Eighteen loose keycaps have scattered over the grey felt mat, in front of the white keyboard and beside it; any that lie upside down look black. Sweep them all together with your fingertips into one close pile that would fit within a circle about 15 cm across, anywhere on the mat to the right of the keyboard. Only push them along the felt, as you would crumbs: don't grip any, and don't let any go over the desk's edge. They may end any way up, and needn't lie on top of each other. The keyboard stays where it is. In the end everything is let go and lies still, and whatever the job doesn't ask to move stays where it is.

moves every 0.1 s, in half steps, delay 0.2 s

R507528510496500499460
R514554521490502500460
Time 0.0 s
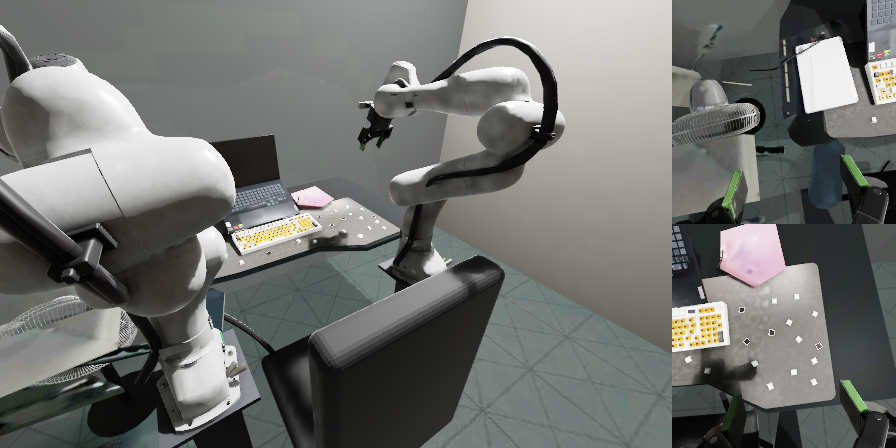C529 R535576550475589538583499556088e606529420 L352573432474587541585500553087e447529315

R518566529488502499460
R515560529490502500460
R516558525488502499460
R518560526490502500460
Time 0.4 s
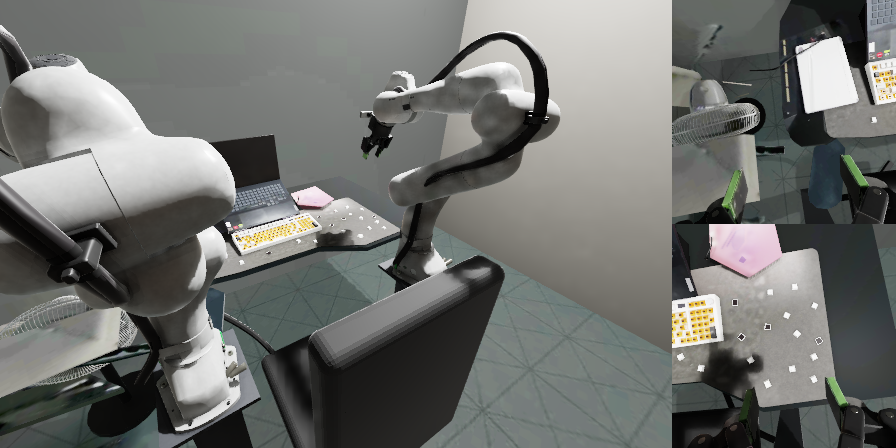C529 R538588554476592531584503554057e604523426 L352573432474587541585500553087e447529315

R516560528491502498460
R516560528490500497461
R516560525488500499470
R515558529490502500479
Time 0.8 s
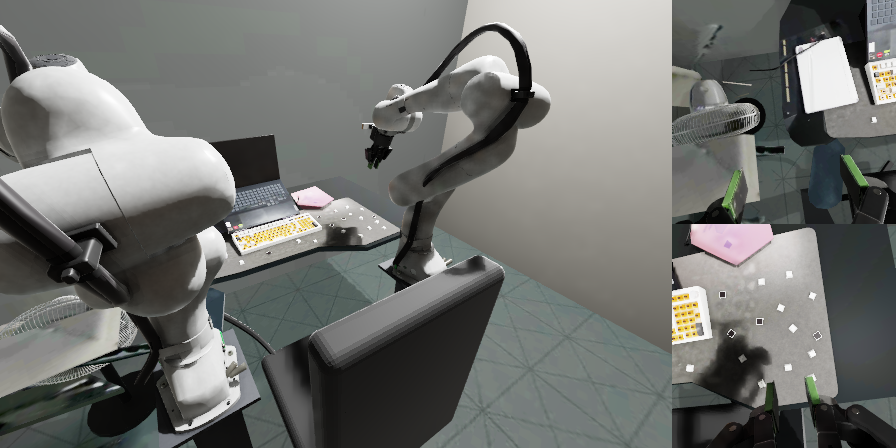C529 R542601559478595524585507553021e600515435 L352573432474587541585500553087e447529315

R512558527490502500488
R513558525488502499500
R512558527488502499500
R514560528490502500500
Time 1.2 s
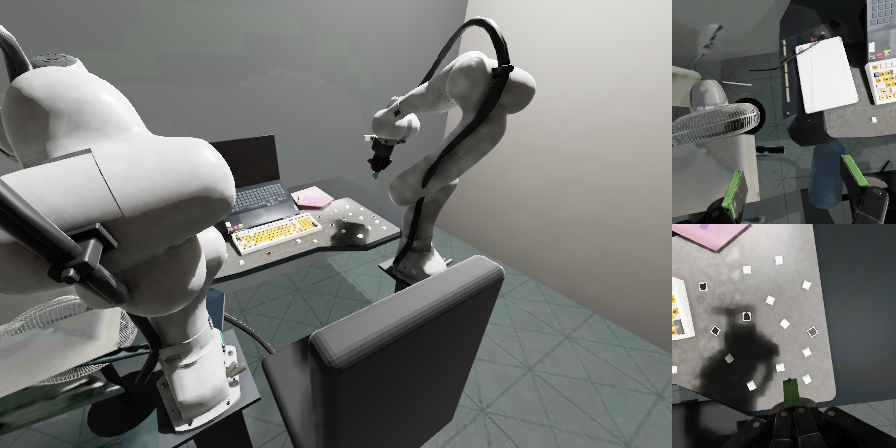C529 R546614564479597516586510551000e595509449 L352573432474587541585500553087e447529315

R512560527490500500500
R514560528490500500500
R514558528487502500500
R512558527488502499500
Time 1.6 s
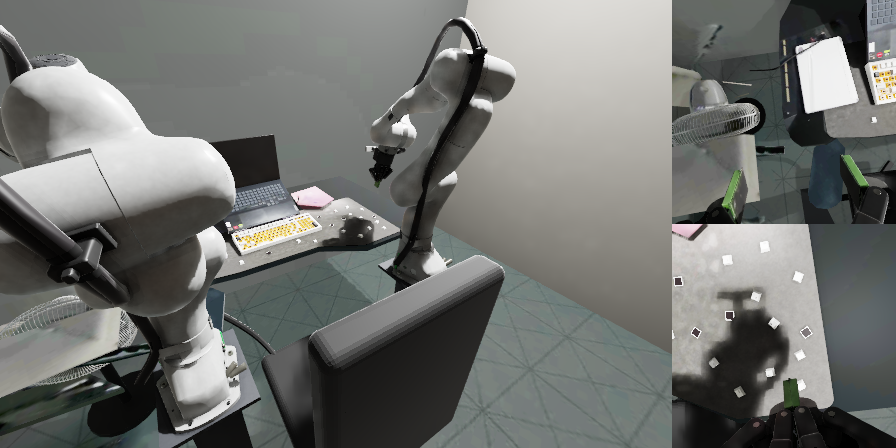C529 R549626569480598508586513549000e588504465 L352573432474587541585500553087e447529315

R512560527488502499500
R512560527490502500500
R515556527490502500500
R507532518
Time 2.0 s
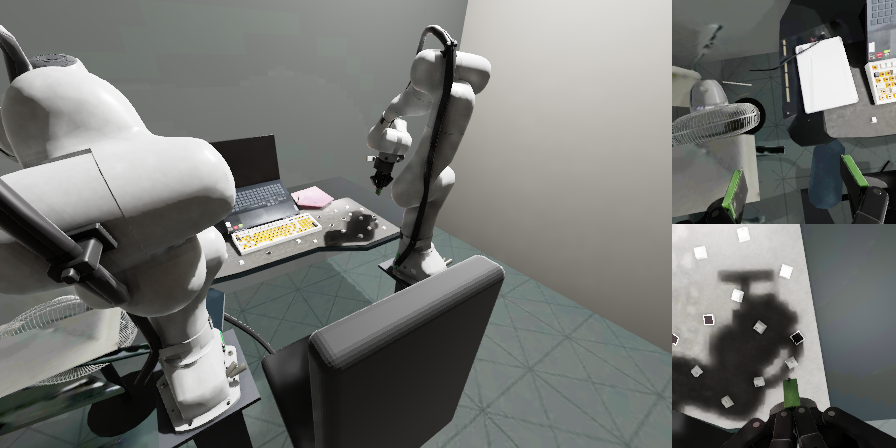C529 R552639574482598500587517546000e579503480 L352573432474587541585500553087e447529315

R503524512496500499500
R505524509494500501500
R507530513
R502524514496500499500
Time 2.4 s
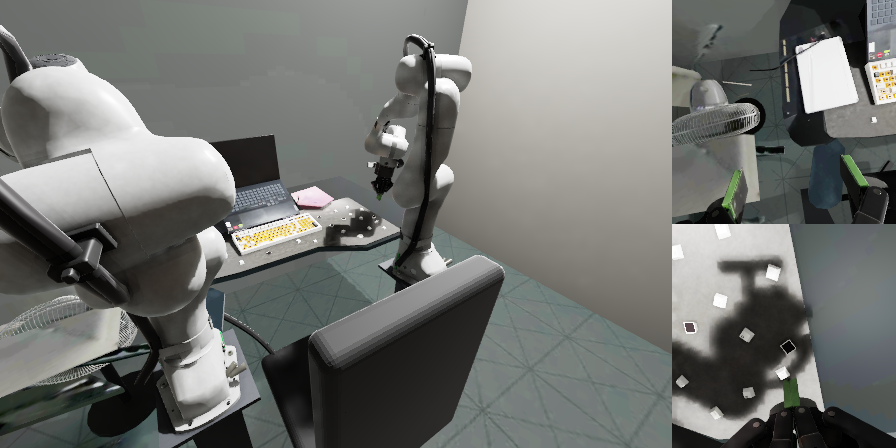C529 R554646577482598496588518544000e571505490 L352573432474587541585500553087e447529315

R501516508
R502514507
R504514505497502500500
R502514507
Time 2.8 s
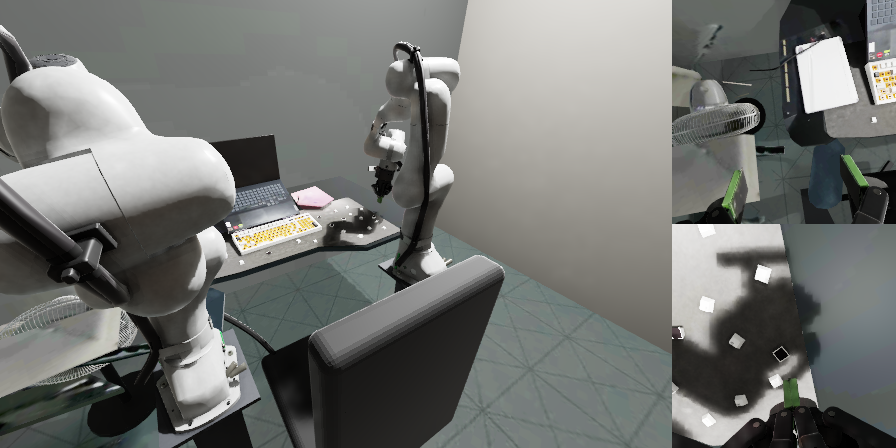C529 R555650579482598494588518544000e566507496 L352573432474587541585500553087e447529315

R501514506497500500500
R501512506
R500506503
hold
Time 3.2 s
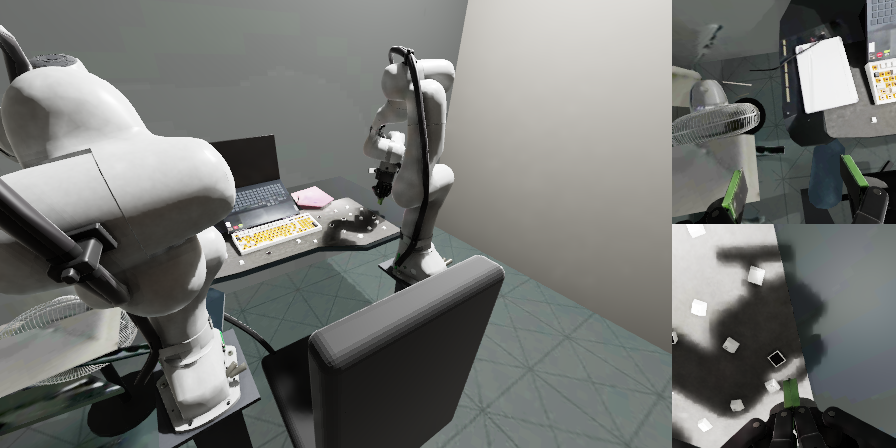C529 R556653580483598492588519543000e564508498 L352573432474587541585500553087e447529315

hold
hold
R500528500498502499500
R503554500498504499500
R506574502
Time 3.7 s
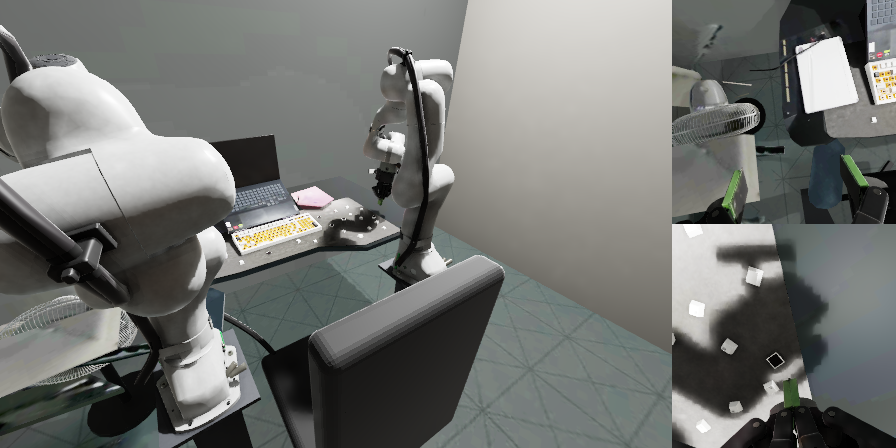C529 R556654580482598492589520542000e562510501 L352573432474587541585500553087e447529315

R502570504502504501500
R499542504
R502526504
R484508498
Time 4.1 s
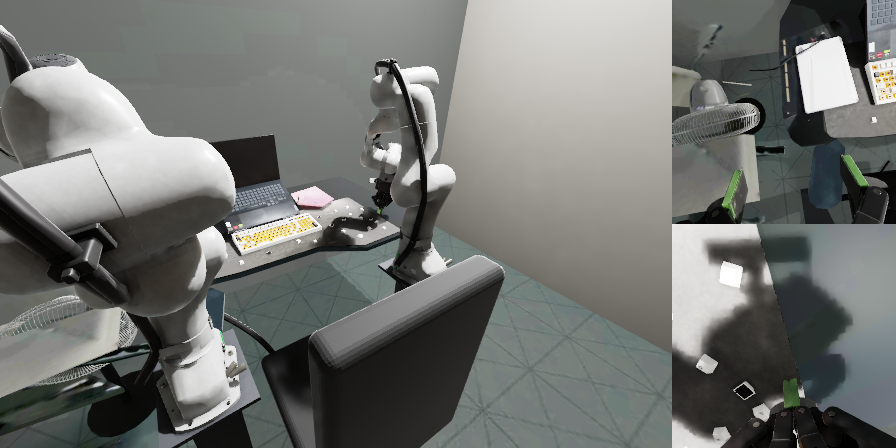C529 R557668579482598492590519540000e556514509 L352573432474587541585500553087e447529315

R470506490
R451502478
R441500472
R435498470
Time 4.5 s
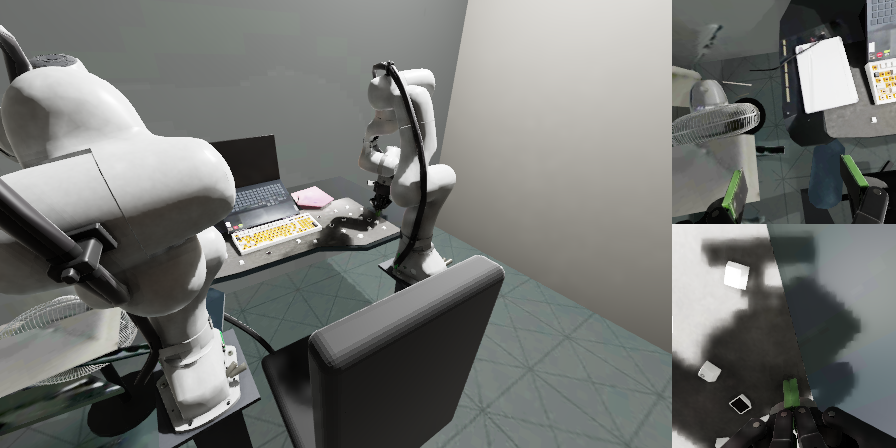C529 R551669577482598492589520540000e554515509 L352573432474587541585500553087e447529315

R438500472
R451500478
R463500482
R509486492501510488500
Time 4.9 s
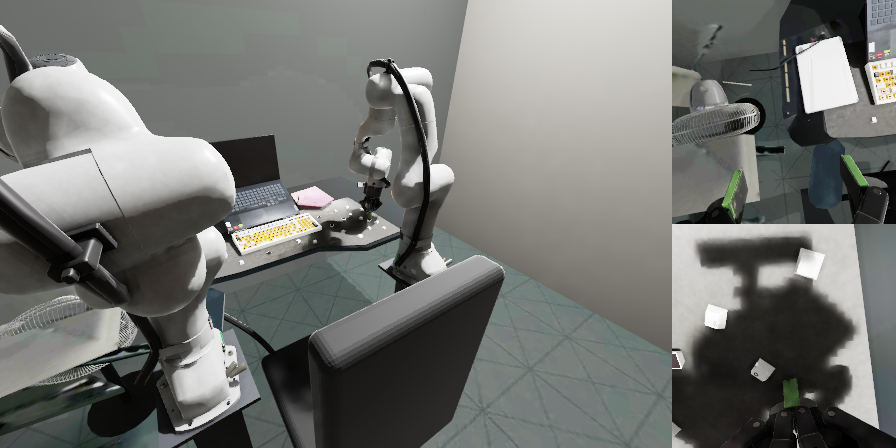C529 R538669572482598492589520540000e552513506 L352573432474587541585500553087e447529315

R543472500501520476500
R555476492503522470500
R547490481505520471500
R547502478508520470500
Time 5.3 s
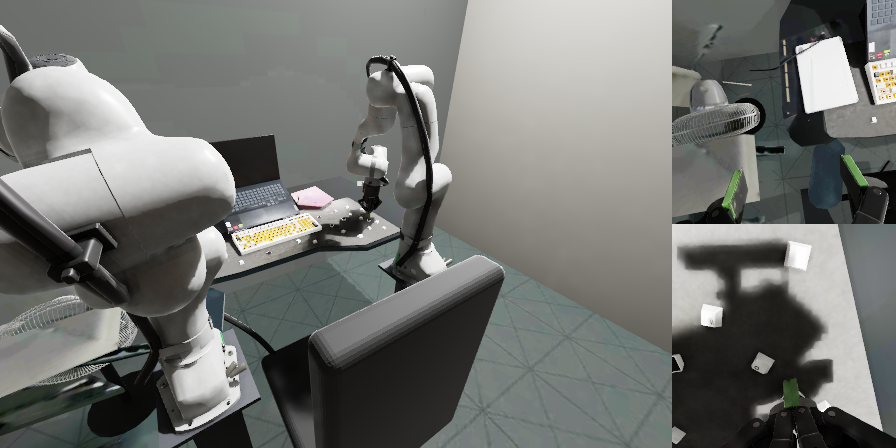C529 R543665571494600494595507529000e552512502 L352573432474587541585500553087e447529315

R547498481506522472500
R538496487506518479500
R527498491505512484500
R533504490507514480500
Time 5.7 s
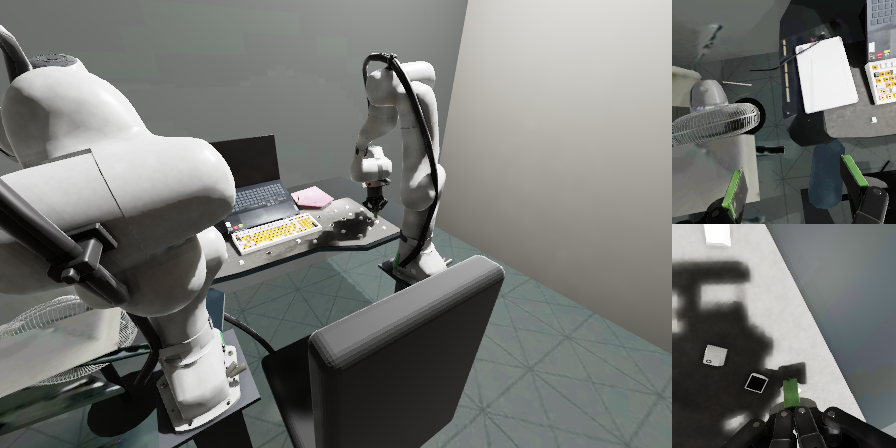C529 R552665567512599498598488514000e550511497 L352573432474587541585500553087e447529315

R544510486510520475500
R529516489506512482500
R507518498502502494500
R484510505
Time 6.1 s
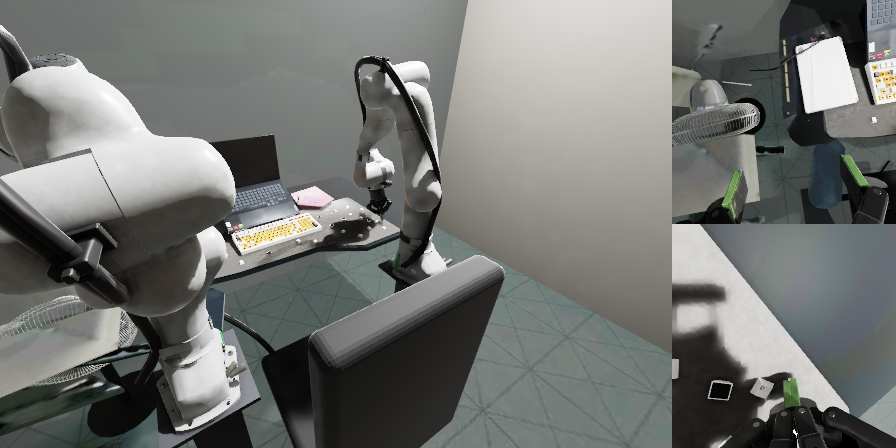C529 R559667564526597500597474503000e545512496 L352573432474587541585500553087e447529315

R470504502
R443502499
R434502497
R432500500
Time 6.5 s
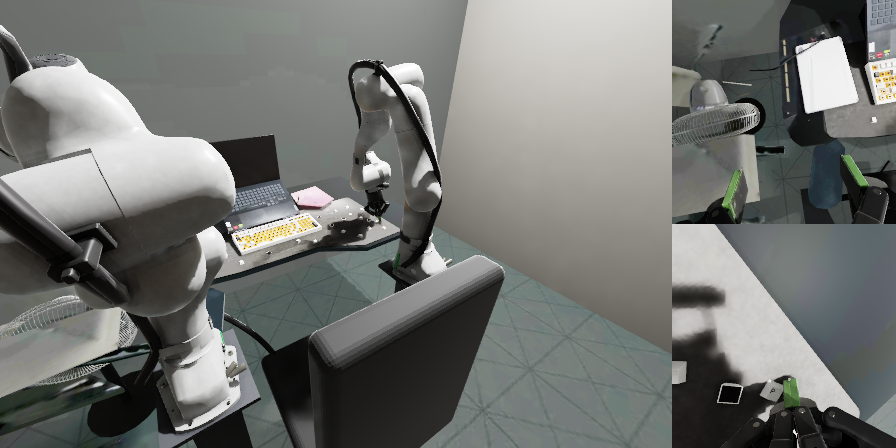C529 R552669564525597500597475503000e541513496 L352573432474587541585500553087e447529315

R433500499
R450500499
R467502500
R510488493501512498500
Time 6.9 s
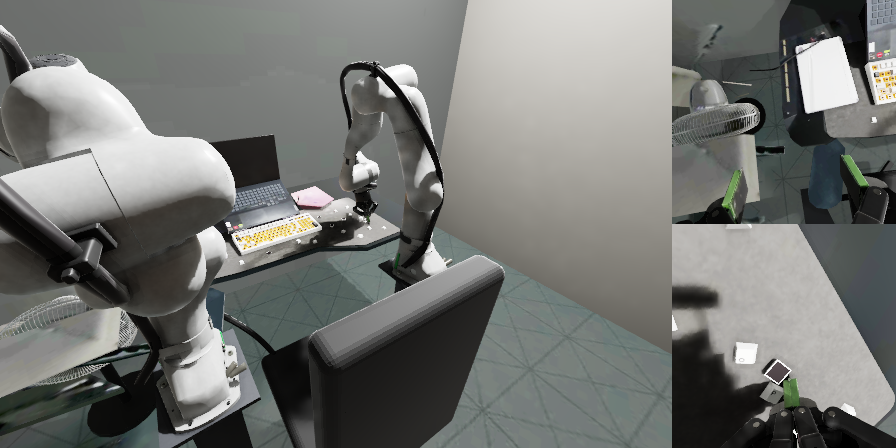C529 R539669564525597500597475504000e539514494 L352573432474587541585500553087e447529315

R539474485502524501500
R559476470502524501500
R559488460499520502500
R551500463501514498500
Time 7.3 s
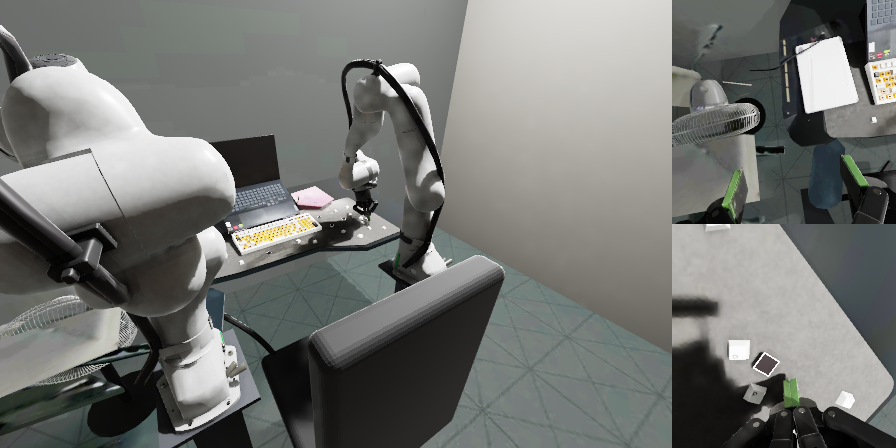C529 R545665561525597497596475490000e542512492 L352573432474587541585500553087e447529315

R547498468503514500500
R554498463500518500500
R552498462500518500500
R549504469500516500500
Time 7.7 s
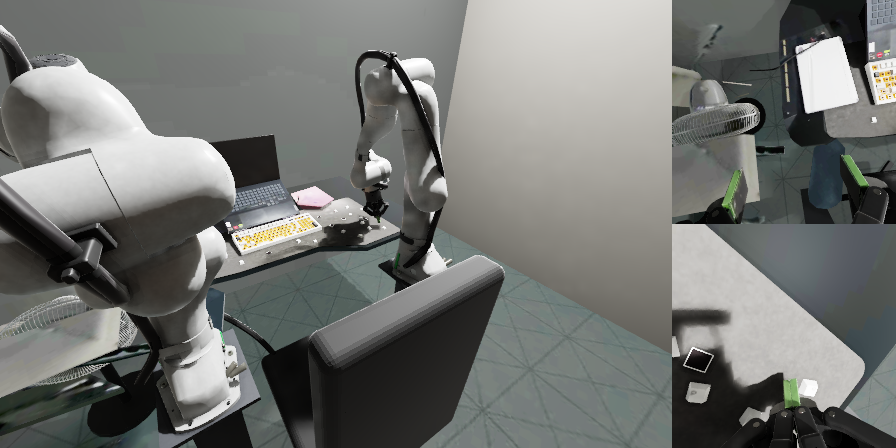C529 R556665552525597493594474478000e550508490 L352573432474587541585500553087e447529315

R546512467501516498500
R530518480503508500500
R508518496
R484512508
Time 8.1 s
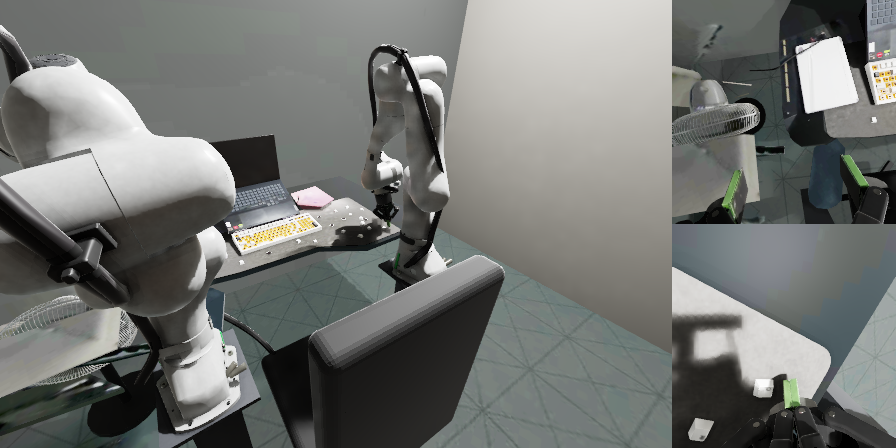C529 R565667546524597491591475468000e555507491 L352573432474587541585500553087e447529315

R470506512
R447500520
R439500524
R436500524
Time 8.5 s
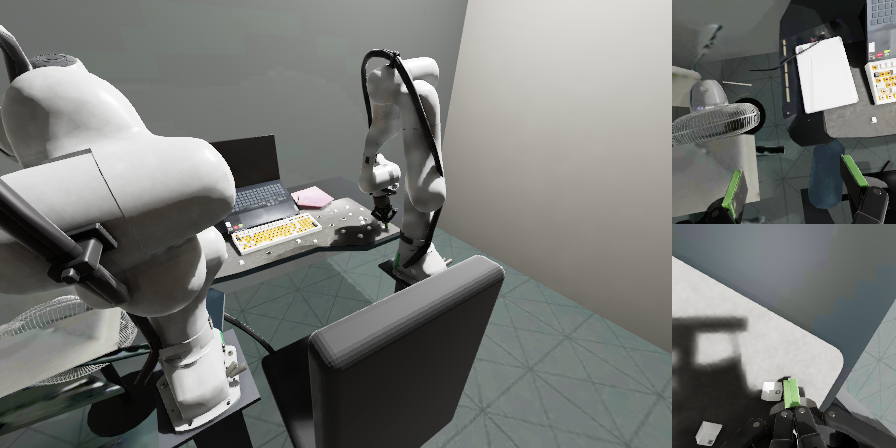C529 R559669548524597492591475468000e550509492 L352573432474587541585500553087e447529315

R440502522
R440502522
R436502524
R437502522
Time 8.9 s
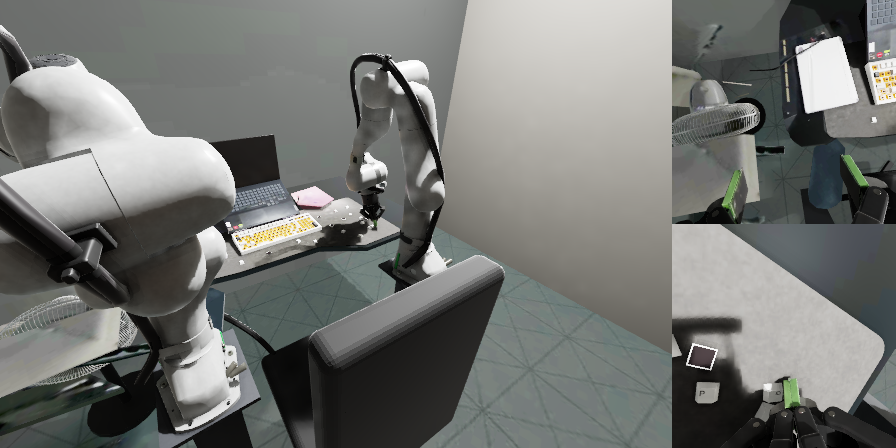C529 R545669553524597492591475468000e544511492 L352573432474587541585500553087e447529315

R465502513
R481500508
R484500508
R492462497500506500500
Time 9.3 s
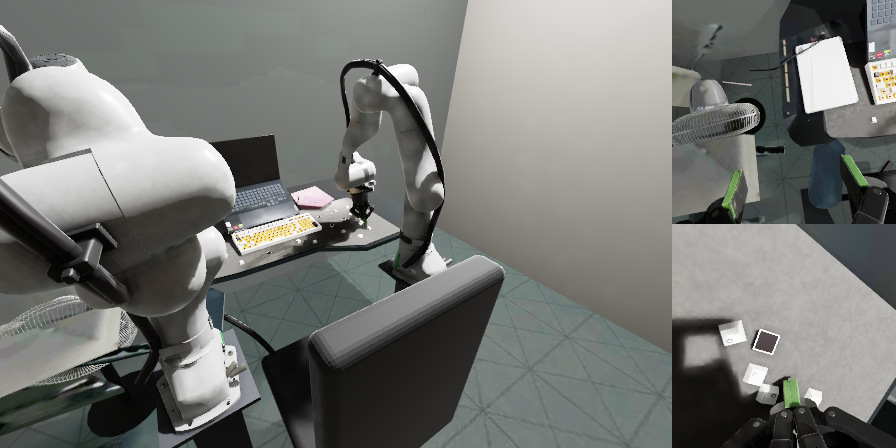C529 R536669557524597492591475468000e542512491 L352573432474587541585500553087e447529315

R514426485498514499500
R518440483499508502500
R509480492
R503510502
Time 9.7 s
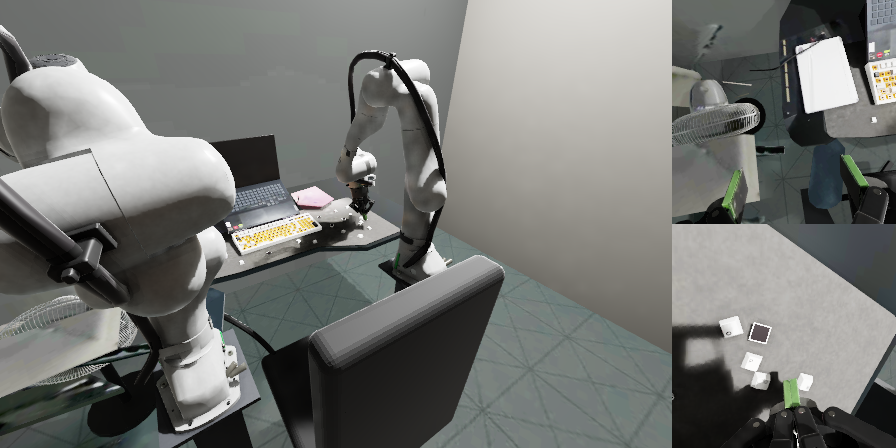C529 R537658555522597489590476463000e547509490 L352573432474587541585500553087e447529315

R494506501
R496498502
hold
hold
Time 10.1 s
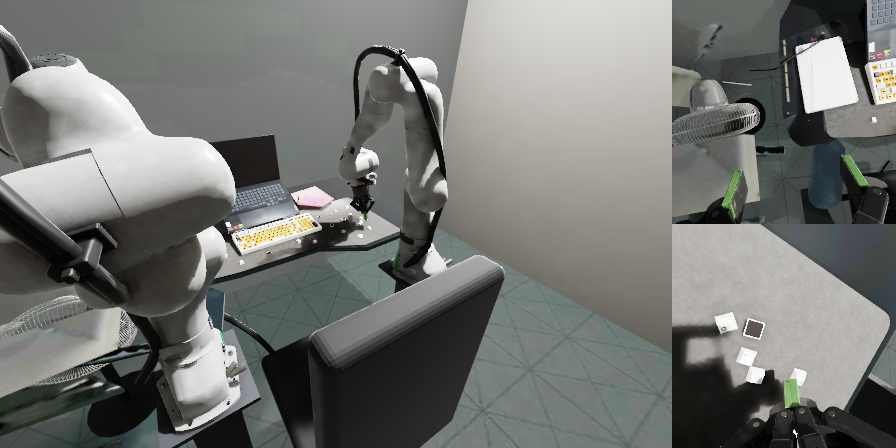C529 R537659555524597491589475463000e551508489 L352573432474587541585500553087e447529315

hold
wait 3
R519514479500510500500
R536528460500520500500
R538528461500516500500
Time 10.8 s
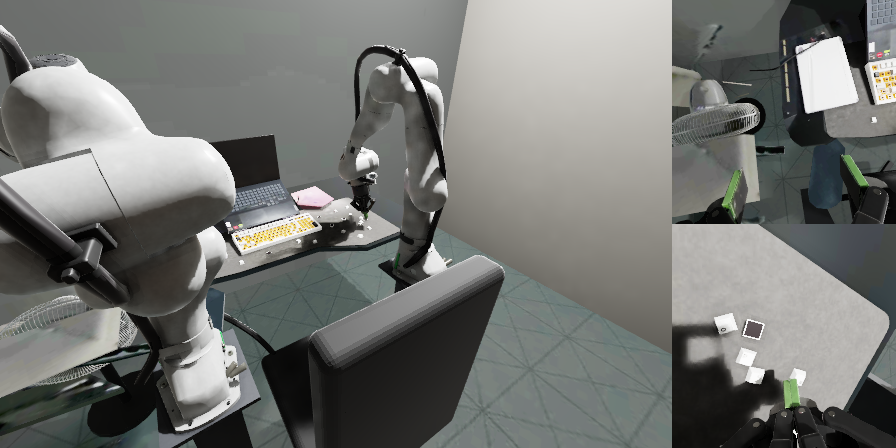C529 R538660554524597489588474460000e552507489 L352573432474587541585500553087e447529315

R529524469502514501500
R530522468500518500500
R523524477500510500500
R507520498
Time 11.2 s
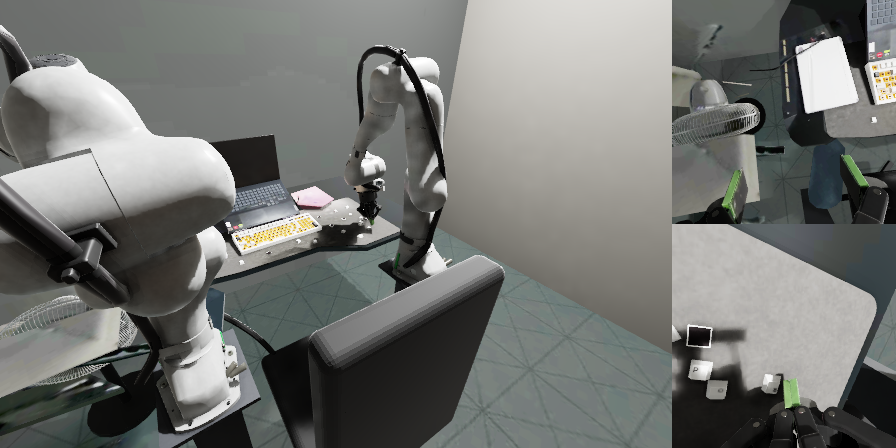C529 R546666545522596486582474449000e551508490 L352573432474587541585500553087e447529315

R481512515
R473506519
R454502530
R445500536
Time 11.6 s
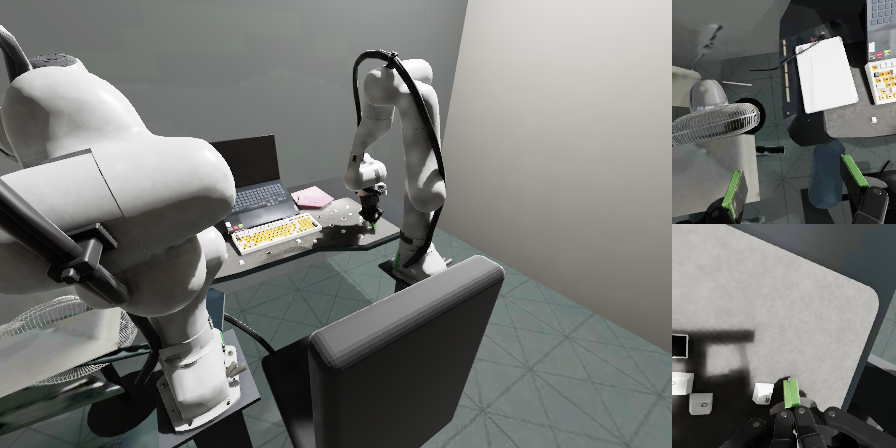C529 R544669546522597487582474448000e546510491 L352573432474587541585500553087e447529315

R442502539
R458502528
R471502521
R497486508508512506500
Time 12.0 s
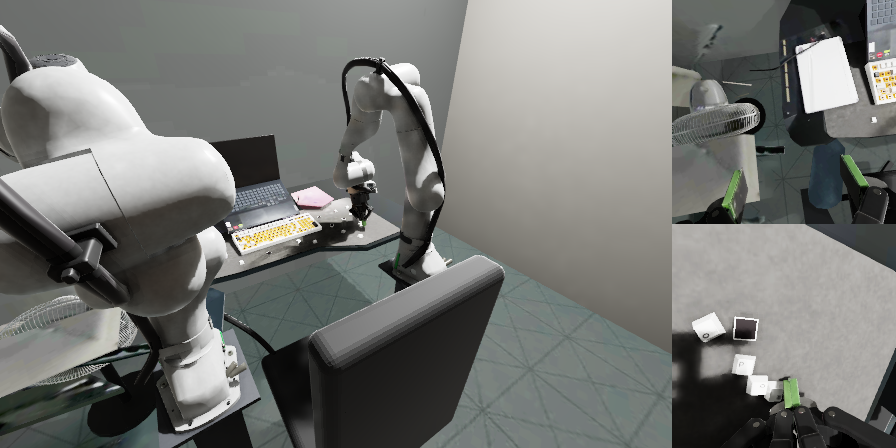C529 R533669553522597487582474448000e541512491 L352573432474587541585500553087e447529315

R516474499518522509500
R507478518521524511500
R480492545521524511500
R467502573520526510500
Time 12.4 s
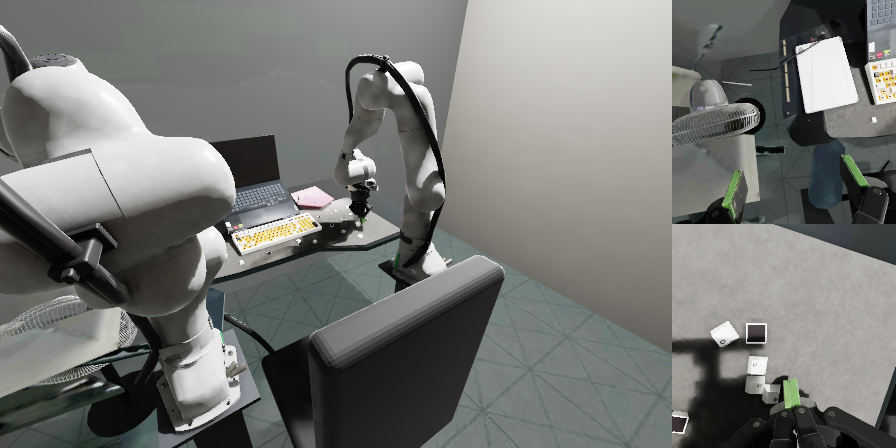C529 R533665555515599494575485435000e542511491 L352573432474587541585500553087e447529315

R469506567517526511500
R472502562517526513500
R470502565517524513500
R467504563516524515500
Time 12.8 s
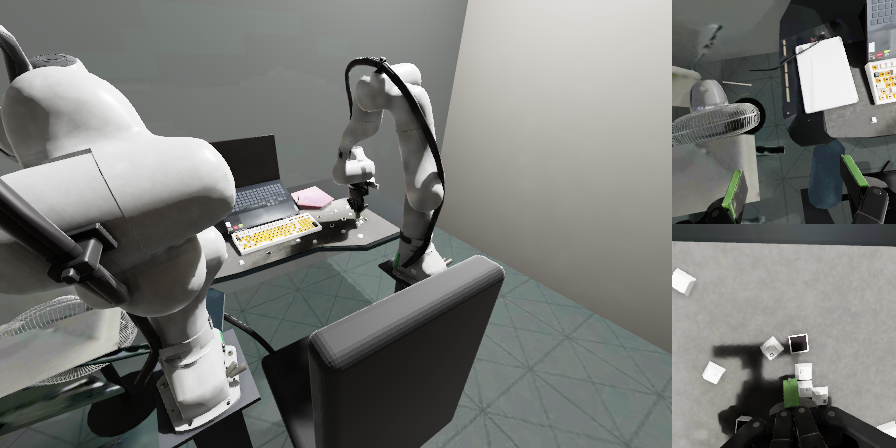C529 R526665570506600506560501420000e540513494 L352573432474587541585500553087e447529315

R468504564515526517500
R477500553512520514500
R483502538510512510500
R477508543511518511500
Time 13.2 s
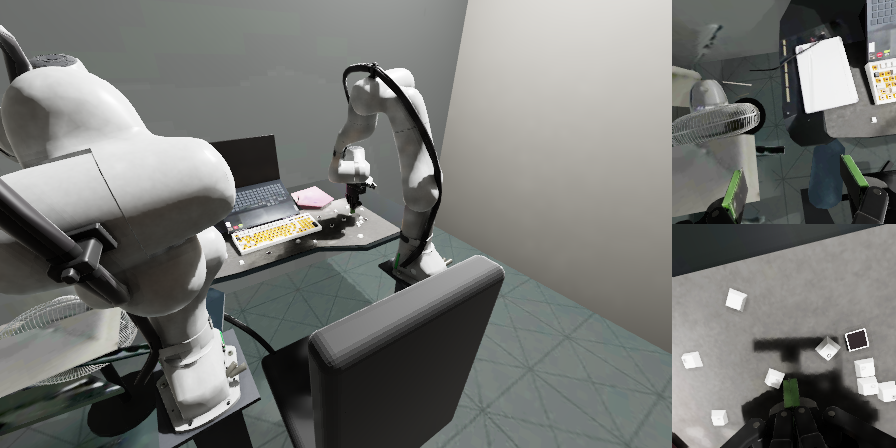C529 R521665582498599517544516412000e537516499 L352573432474587541585500553087e447529315

R472514559513524515500
R481522541507512510500
R495522514
R508510473
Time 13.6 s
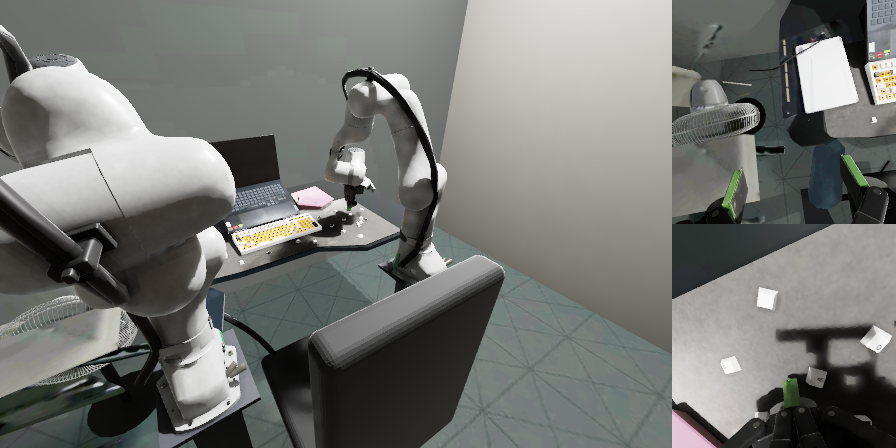C529 R516668591492597524532525409000e536519504 L352573432474587541585500553087e447529315

R514502453
R517498448
R515494461
R508484506500514500500
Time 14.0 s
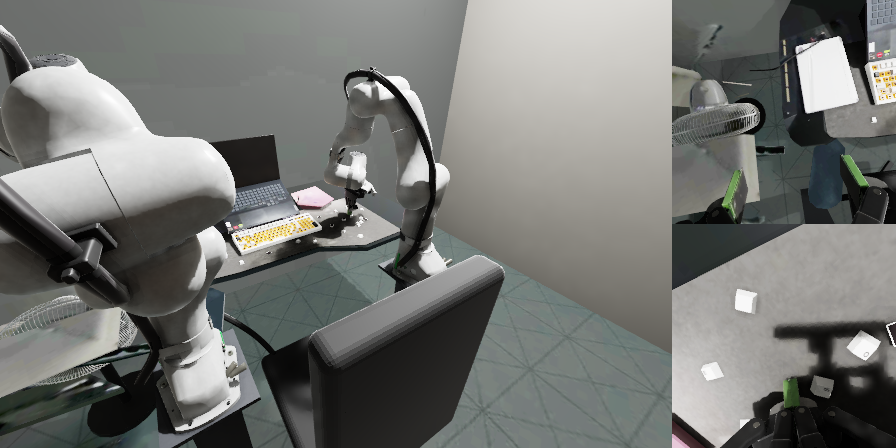C529 R519669583492597524532525409000e537519505 L352573432474587541585500553087e447529315

R507472540500530500500
R511478551498534499500
R531496544497534498500
R549504545498534496500
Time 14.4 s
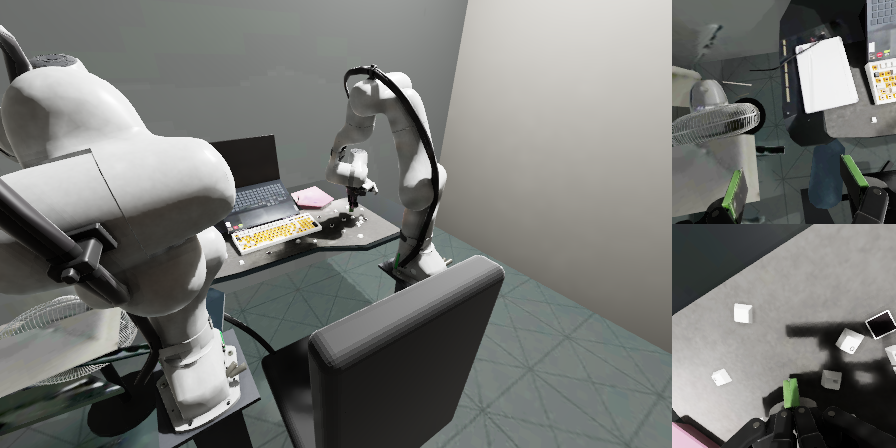C529 R520664588495597525514525404000e536519502 L352573432474587541585500553087e447529315

R539498545498532499500
R534500541500532500500
R538502542501534498500
R530502536501526498500
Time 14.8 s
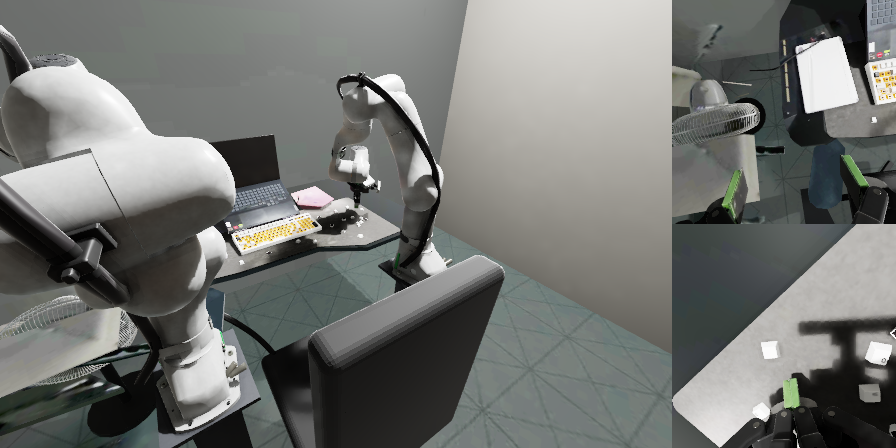C529 R529665597502597524489524404000e531522502 L352573432474587541585500553087e447529315

R519500525500518500500
R525506530500524500500
R537512541501532498500
R522520530501520498500
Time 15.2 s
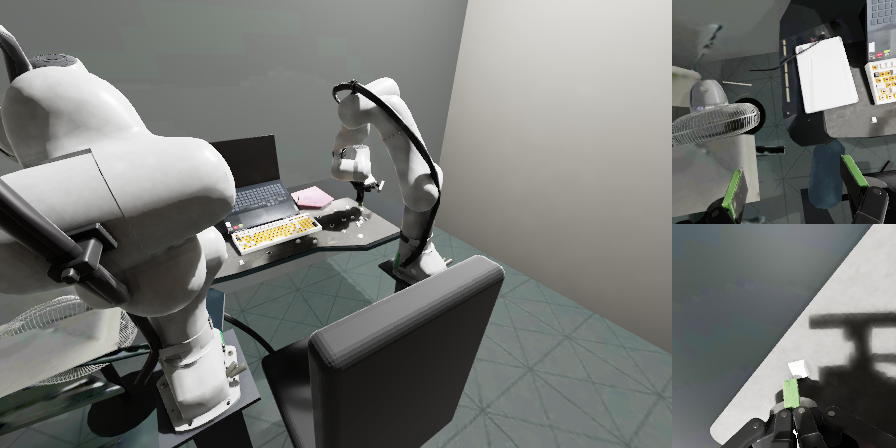C529 R536665603507597524471525408000e527526505 L352573432474587541585500553087e447529315

R504522508
R491510483
R489502471
R479498449
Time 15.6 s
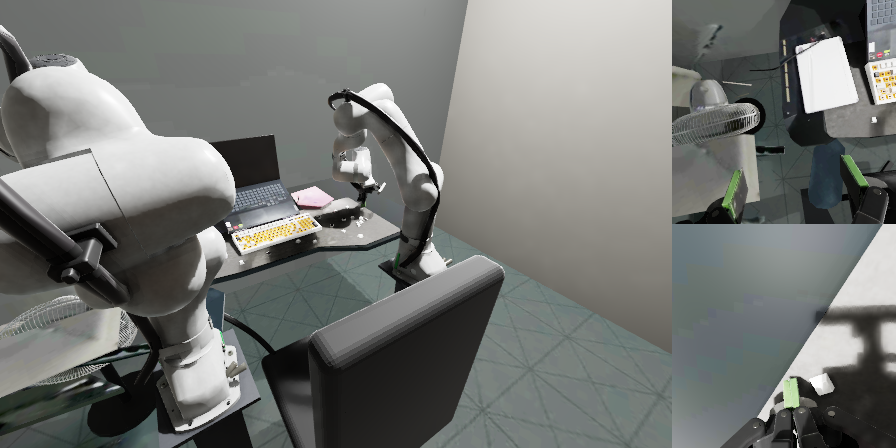C529 R538669606510597524463526411000e524529506 L352573432474587541585500553087e447529315

R474498435
R479498439
R480498441
R478498440
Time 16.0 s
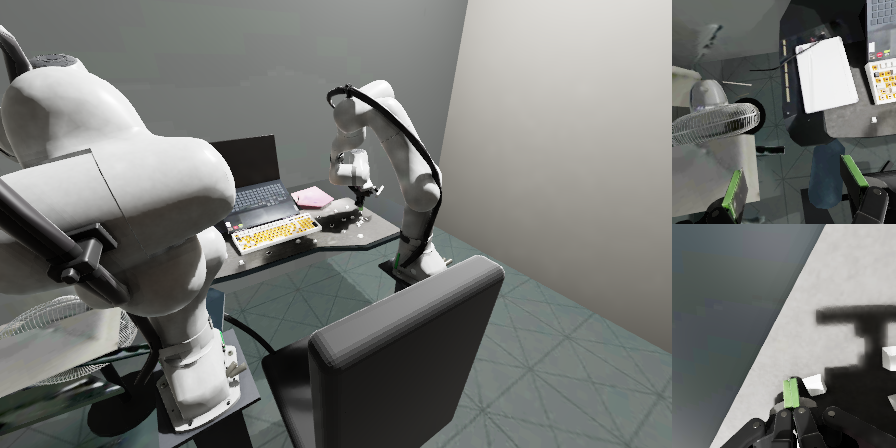C529 R533669594510597524463526411000e524526500 L352573432474587541585500553087e447529315

R480498441
R485498458
R491498473
R498460503500486500500
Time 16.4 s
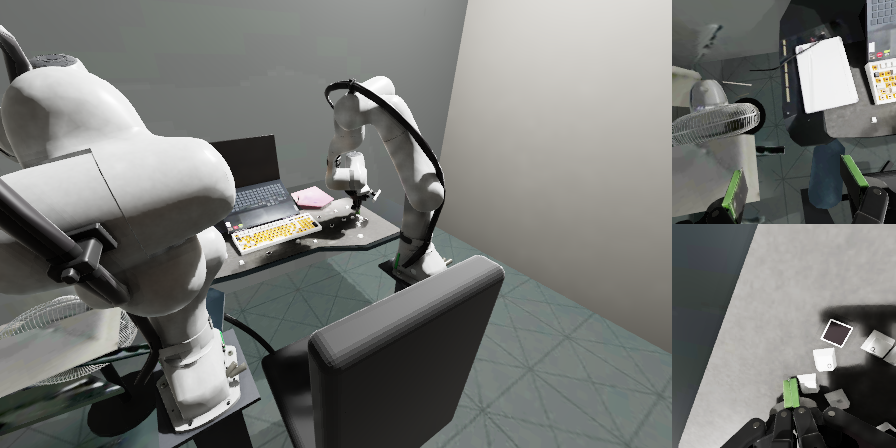C529 R528669583510597524463526411000e525522493 L352573432474587541585500553087e447529315

R500422523500472500500
R502440517496482502500
R506484499
R504510498
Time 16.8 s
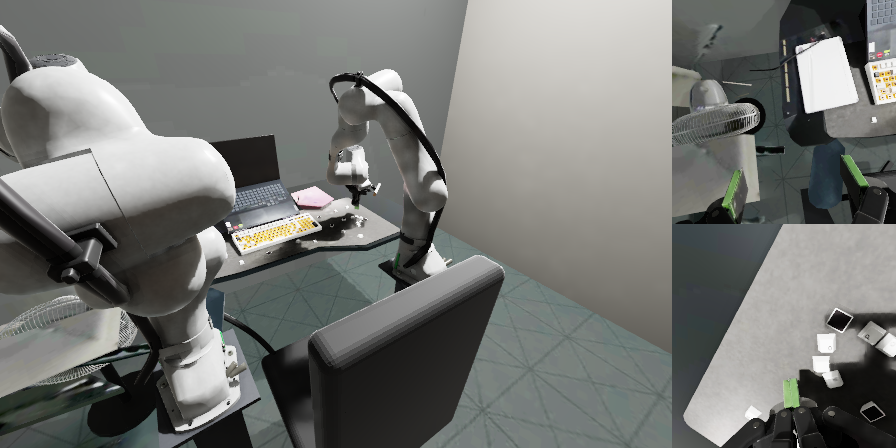C529 R528658585505597524474525407000e528519490 L352573432474587541585500553087e447529315

R497504500
R498498503
hold
hold
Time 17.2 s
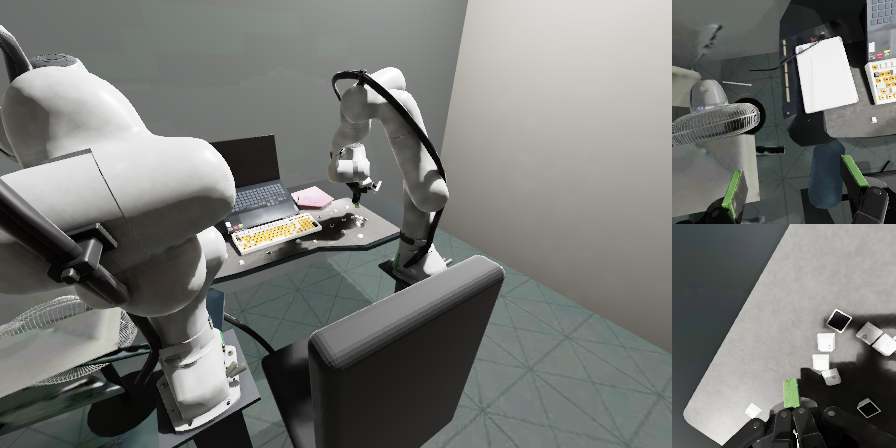C529 R528659585507597524474525407000e529517489 L352573432474587541585500553087e447529315

hold
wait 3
R488506526500492500500
R477512553500484500500
R477516566500482500500
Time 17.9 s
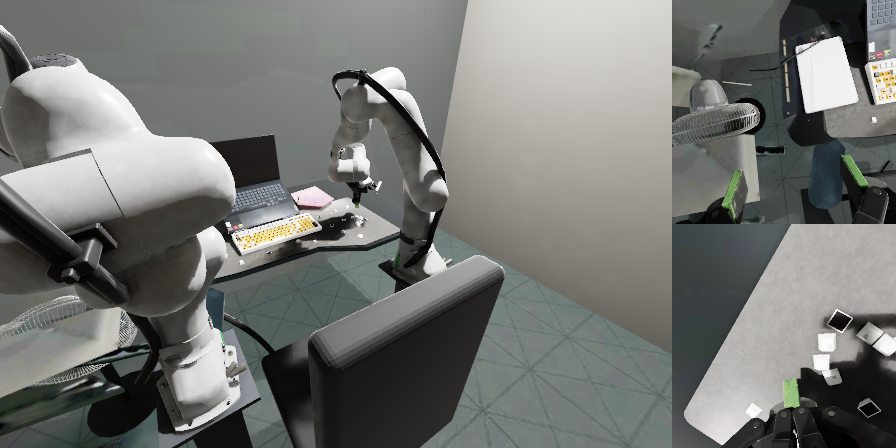C529 R527659586506597524477525406000e529518491 L352573432474587541585500553087e447529315

R476520560500482500500
R470518558502482501500
R474518556500484500500
R479518557500484500500
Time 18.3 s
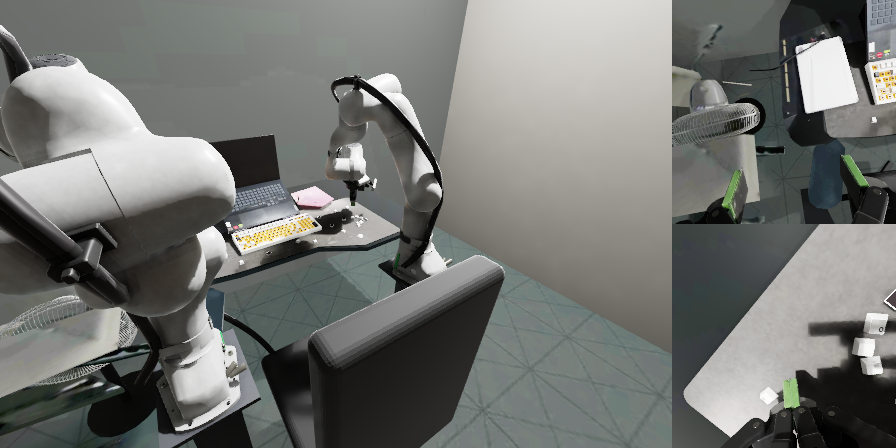C529 R521662599502597525490526404000e528523500 L352573432474587541585500553087e447529315

R473514555500482500500
R473516558502482501500
R475520559500482500500
R486522535500490500500
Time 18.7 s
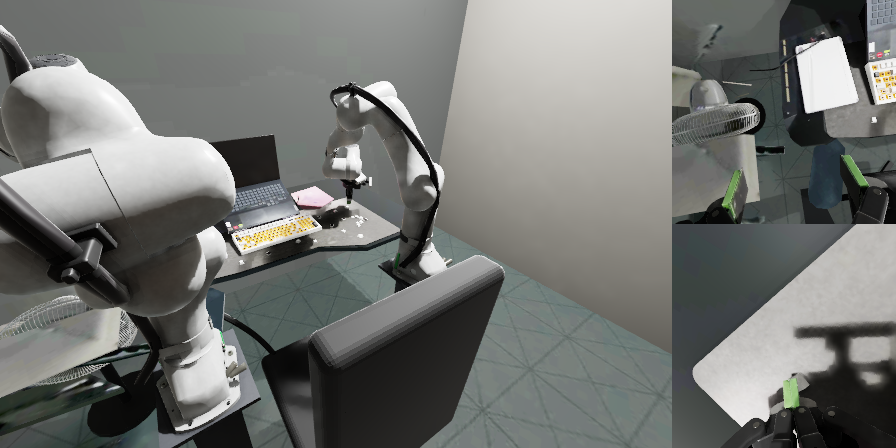C529 R516665611499597526503526403000e526529508 L352573432474587541585500553087e447529315

R494522511
R501514478
R503506467
R506500444
